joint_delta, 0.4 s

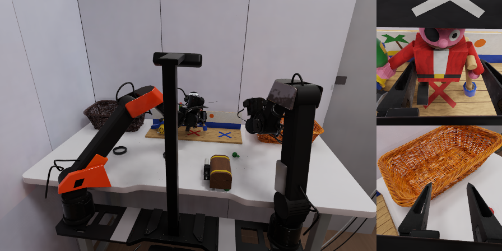R joints 18 98 -31 -42 -53 29, 375 -350 131, 77 -59 -26, -63 -76 -14, 45. L joints -47 133 -87 -30 43 -15, 492 -7 107, 96 -2 -27, -1 -100 5, 78. Camera -556 -117 520, 90 13 -41, 14 -99 1

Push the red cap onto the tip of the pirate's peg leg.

R487561525508364579499 L500500500500500500459
